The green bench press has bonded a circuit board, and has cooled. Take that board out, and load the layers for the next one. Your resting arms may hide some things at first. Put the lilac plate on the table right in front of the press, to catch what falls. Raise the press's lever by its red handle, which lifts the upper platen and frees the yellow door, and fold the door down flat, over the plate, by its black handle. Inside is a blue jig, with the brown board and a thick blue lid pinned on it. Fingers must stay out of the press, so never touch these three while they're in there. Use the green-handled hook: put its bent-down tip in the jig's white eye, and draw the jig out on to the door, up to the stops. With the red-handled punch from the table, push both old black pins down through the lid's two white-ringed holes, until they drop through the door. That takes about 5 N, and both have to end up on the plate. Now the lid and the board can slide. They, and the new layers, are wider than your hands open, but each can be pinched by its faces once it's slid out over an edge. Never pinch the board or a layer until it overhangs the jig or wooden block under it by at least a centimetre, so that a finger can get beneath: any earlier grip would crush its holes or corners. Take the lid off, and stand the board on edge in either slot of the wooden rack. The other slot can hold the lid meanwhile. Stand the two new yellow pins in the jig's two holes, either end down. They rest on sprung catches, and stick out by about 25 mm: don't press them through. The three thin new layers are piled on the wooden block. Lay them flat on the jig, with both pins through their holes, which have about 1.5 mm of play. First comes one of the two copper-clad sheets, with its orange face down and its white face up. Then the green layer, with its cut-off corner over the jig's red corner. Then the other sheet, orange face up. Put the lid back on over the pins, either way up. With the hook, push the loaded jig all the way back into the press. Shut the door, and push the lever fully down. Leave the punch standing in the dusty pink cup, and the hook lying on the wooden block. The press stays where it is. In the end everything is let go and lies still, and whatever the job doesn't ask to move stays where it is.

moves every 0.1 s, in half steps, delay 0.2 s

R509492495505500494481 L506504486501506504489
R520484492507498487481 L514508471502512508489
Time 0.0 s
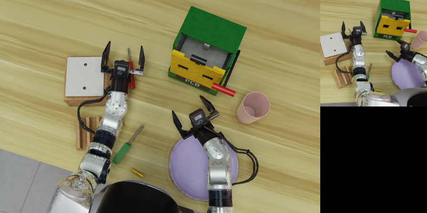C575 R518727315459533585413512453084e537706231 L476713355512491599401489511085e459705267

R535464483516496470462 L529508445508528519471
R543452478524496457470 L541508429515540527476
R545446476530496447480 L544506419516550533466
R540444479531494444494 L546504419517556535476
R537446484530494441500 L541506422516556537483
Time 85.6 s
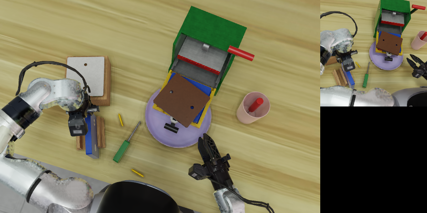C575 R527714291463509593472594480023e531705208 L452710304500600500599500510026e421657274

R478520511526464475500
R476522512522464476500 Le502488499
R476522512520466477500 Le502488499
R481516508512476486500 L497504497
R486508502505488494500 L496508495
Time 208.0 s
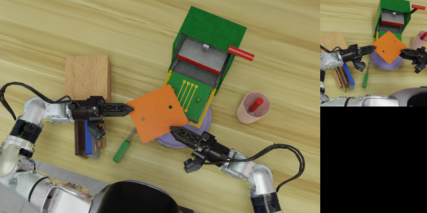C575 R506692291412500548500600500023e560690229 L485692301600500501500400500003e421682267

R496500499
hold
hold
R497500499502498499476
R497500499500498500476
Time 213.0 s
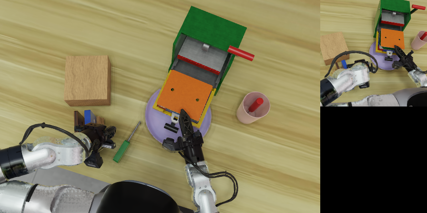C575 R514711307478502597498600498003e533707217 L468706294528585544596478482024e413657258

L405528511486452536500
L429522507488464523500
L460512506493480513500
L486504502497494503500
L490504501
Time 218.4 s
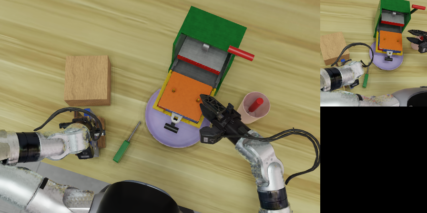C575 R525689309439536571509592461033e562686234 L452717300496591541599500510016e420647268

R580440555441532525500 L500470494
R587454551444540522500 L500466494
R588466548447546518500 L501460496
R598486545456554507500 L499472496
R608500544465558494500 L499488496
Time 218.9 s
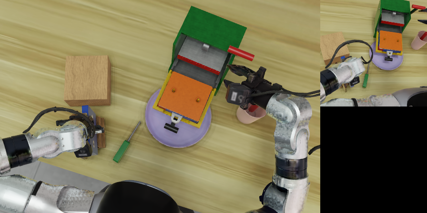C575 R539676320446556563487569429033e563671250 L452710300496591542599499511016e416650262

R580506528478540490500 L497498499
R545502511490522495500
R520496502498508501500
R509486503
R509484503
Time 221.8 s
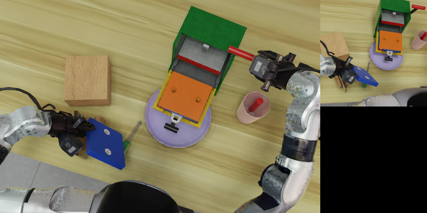C575 R554675327465569564467554423033e560662257 L459708292565576501562446557016e412660254

L522490489456486466490
L522490491457484469490
L520492490455486470490
L525490492451484469490
L530486497444482467490
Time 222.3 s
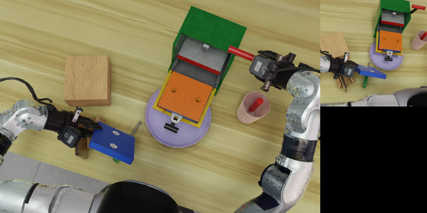C575 R554675327465569564467554423033e560662257 L463705291581558490545452575016e413662259

L533484498439480471490
L537482503439480471490
L539482505439480473490
L543480503439480471490
L545480505439480473490
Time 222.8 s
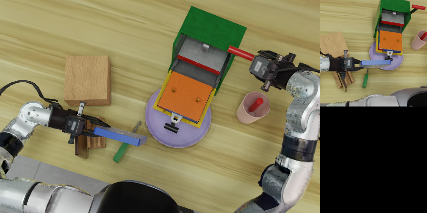C575 R554675327465569564467554423033e560662257 L470703291593533484524480595016e414670260

L548480506440478475490
L549480508440476477490
L550480507439476477490
L554480511440476477490
L555480510440474477490
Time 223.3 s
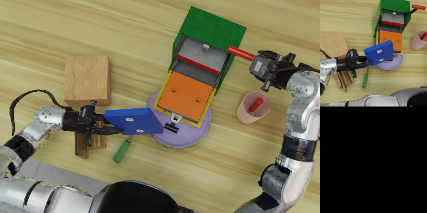C575 R554675327465569564467554423033e560662257 L479700293599509493505522598016e415674260

L555484510443472478490
L557484509444472480490
L559488509444470480490
L561488508444470480490
L561492508445470479490
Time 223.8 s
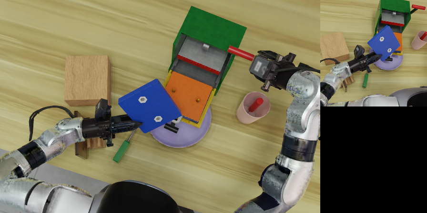C575 R554675327465569564467554423033e560662257 L491699297598496517489562578016e417680260

L561494508445470479490
L563498508448468481490
L563500508448468481490
L564506505450468480490
L564512503449470478490e586572465
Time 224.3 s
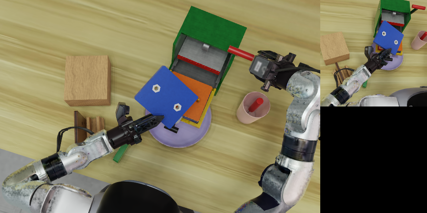C575 R554675327465569564467554423033e560662257 L504700300589496545483590541016e424693257

L561520502449472476490e594564458
L558528505449474478490
L543536510466484485490
L533536513485494492490
L521518506
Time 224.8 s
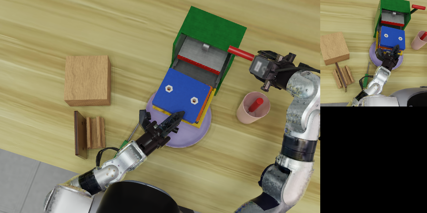C575 R554675327465569564467554423033e560662257 L517707304574507567496600495016e443707250

L516498497500504494490e513504496
L512486490502504493490e508502493
L510484491503504495490
L510484491505504496490
L511484488505504496490
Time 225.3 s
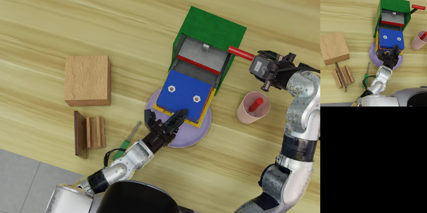C575 R554675327465569564467554423033e560662257 L518711306572509569496600491016e447708249

L510484491503504497490
L508486493
L505490496
L503496497
L502496499
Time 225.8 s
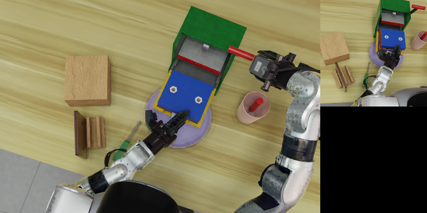C575 R554675327465569564467554423033e560662257 L519710305573507568497600493016e447708249

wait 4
L498502501
L497502503
L495504506
L494506506501500497490
L494508506e503502491
L495508504e505502488
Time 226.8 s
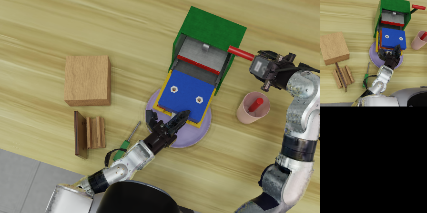C575 R554675327465569564467554423033e560662257 L520709305574506567498600494016e447708249

L497508503
L497508503
L499512504
L500514506
L502516508
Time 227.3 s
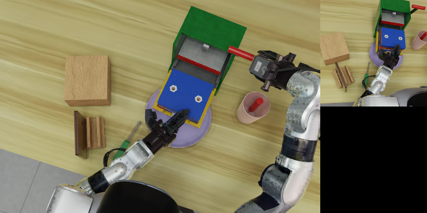C575 R554675327465569564467554423033e560662257 L519710305574505567499600494016e448708248

L502514508e516504491
L504516507e517504488
L502516506
L499516503
L500508500
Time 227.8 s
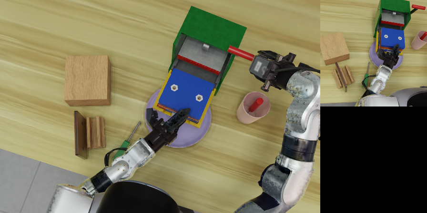C575 R554675327465569564467554423033e560662257 L520712307574505567499600494016e450709247

L502504499
hold
L502504499
hold
L500504500
L500504500
L500502500500500500514
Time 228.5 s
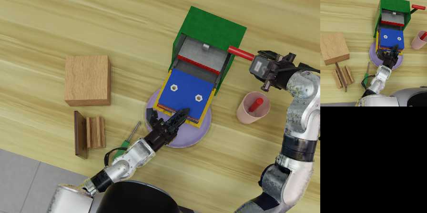C575 R554675327465569564467554423033e560662257 L520714307574505567498600494016e450709247

L500500500500500500510
L500500500498500501507
L499506498e505502490
L494506495e504500484
L489506491
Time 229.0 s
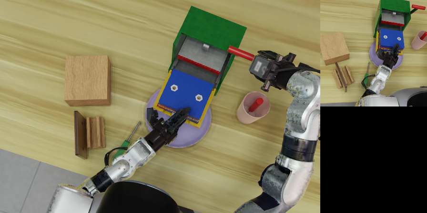C575 R554675327465569564467554423033e560662257 L520713307574504567499600495025e450709247

L478504482
L469500474
L466496471503500503500
L468490470505502503500
L475488480512518519500
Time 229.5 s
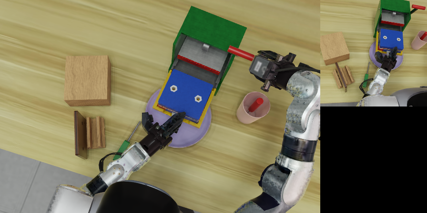C575 R554675327465569564467554423033e560662257 L516714304574507567497600493025e447708243

L482490491519532534500
L480494498524538545509
L479496498523534547509e458478547
L470500497526528551508e462476533
L464502499529524552500
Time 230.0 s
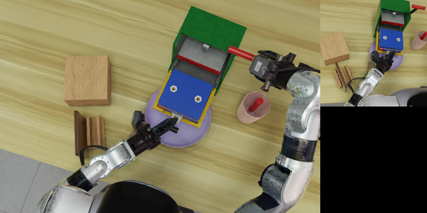C575 R554675327465569564467554423033e560662257 L510714300582518554473596508031e436704247

L450510494532514557500
L443512491534506556500
L431518481533498559500
L422522478531492560500
L414528466527490561500
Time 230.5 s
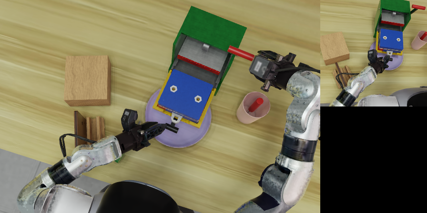C575 R554675327465569564467554423033e560662257 L500718298576543549438572531036e427698251

L410534459524490564500
L412542446521498562500
L416546438519506563500
L422550432518520559500
L431550431517530553500
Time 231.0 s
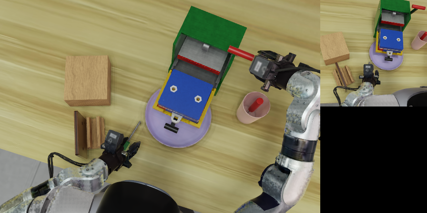C575 R554675327465569564467554423033e560662257 L480728287546565560412529537036e419689241

L457532457510522532500
L482514483507512515500
L497502497
L497502497
L496504495
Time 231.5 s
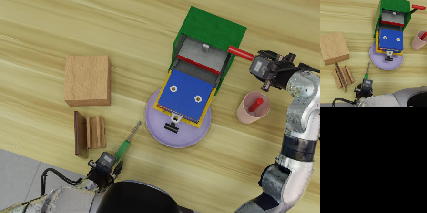C575 R554675327465569564467554423033e560662257 L470735277535571561413500550036e416681235

L496504495
L497502497
hold
hold
hold
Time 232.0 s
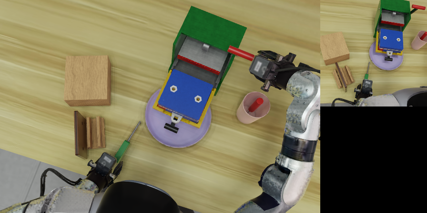C575 R554675327465569564467554423033e560662257 L469735277535572560414499551036e416682235

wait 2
L501504502
L504506505
L509516514
L512524517
L515532521
L513536521
L508526512
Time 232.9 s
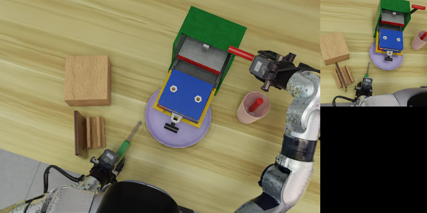C575 R554675327465569564467554423033e560662257 L471737280535571561414499550036e417685236

L501516502
L501506496
hold
L502502499499500498464
L500502500499500498464
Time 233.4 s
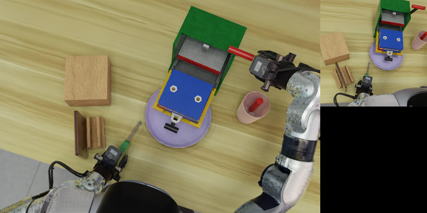C575 R554675327465569564467554423033e560662257 L472741282535572560414499551036e419688238

L501500502500500500479
L500500500500500500484
L500500500500500500484
L500500500500500500484
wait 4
L500492500
L500484500
L502464506500504500490
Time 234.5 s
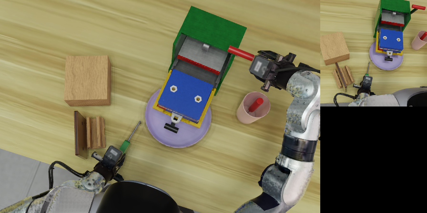C575 R554675327465569564467554423033e560662257 L473741282535572560414500551017e419688238

L504450513503508501490
L513448529497528503490
L524454543495546504490e483462593
L530448537489558504490
L533442519481558500490
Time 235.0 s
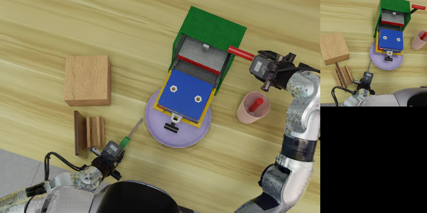C575 R554675327465569564467554423033e560662257 L473734286540573555420498560017e416684244

L538426501478556496490
L541412491479556494490
L535420483489544499490
L530430480497532505490
L522464491505516511490
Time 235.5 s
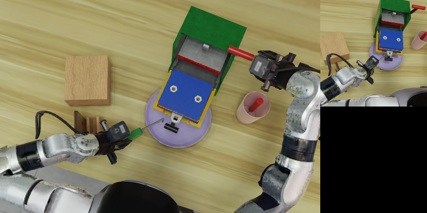C575 R554675327465569564467554423033e560662257 L481719289557578525454505589017e416672264

L513492507509506514490
L508518520504500511490
L510522539502498506490
L506514540
L499504530504496501490
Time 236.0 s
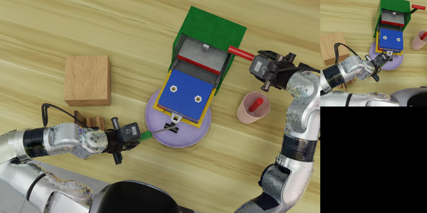C575 R554675327465569564467554423033e560662257 L486714288556581518466502594017e420671272

L498496520504496501490
L501492516506496498490
L503490516506496498490
L503490516506498498490
L502490514
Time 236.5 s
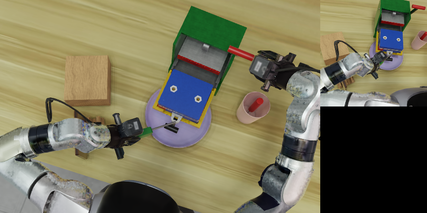C575 R554675327465569564467554423033e560662257 L486716290554582519465502594017e422674274

L502494508
L502496506
L501498504
hold
hold
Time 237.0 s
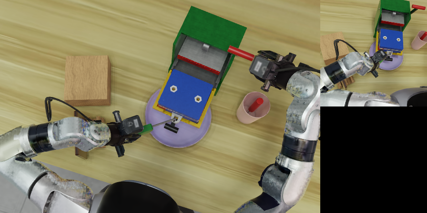C575 R554675327465569564467554423033e560662257 L486715292554581521464500593017e422674274

hold
L501500502
L503502503
L506504506
L507506510499498498490
L505514509
L503518510
L501522504
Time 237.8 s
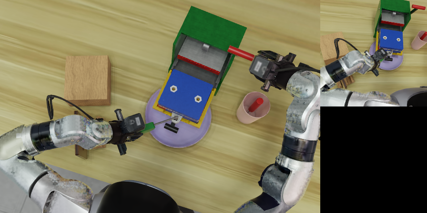C575 R554675327465569564467554423033e560662257 L488715294555581521464501593017e423675275

L499524503
L498516501
L500508500
L504502507
L509502514500496500490
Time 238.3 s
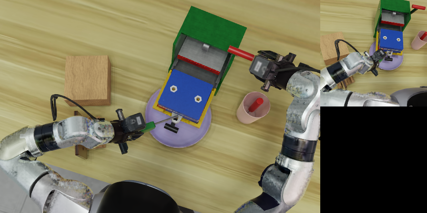C575 R554675327465569564467554423033e560662257 L488719295555581521463501593017e424677275

L520502531501490502490
L529502547500484500490
L537500558500480500490
L536502562500480500490
L537502564501480502490
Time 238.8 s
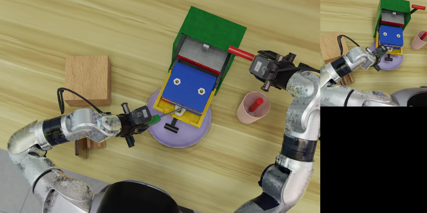C575 R554675327465569564467554423033e560662257 L492719300554581524458501591017e429680279

L537502564500480500490
L535502560500480500490
L532502555500482500490
L527498546503486501490
L521498540503488501490
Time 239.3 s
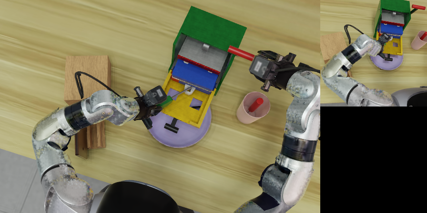C575 R554675327465569564467554423033e560662257 L501720313550581530446502584017e440682286

L516496533502490499490
L516496531504492499490
L513496527504494501490
L510496524504494501490
L508496520
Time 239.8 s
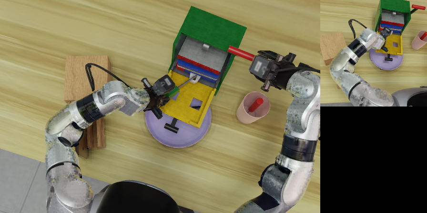C575 R554675327465569564467554423033e560662257 L505720319548582533440503580017e446682288

L506496521
L507496523
L506496521
L505496515
L506494513506498498490
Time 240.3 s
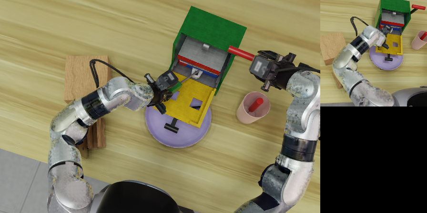C575 R554675327465569564467554423033e560662257 L507720322547582533439503579017e449681289

L505492511508498498490
L505492511508498498490
L506492513508496498490
L504492513508496498490
L504492513508496498490
L504490513508496498490
L504490513508498498490
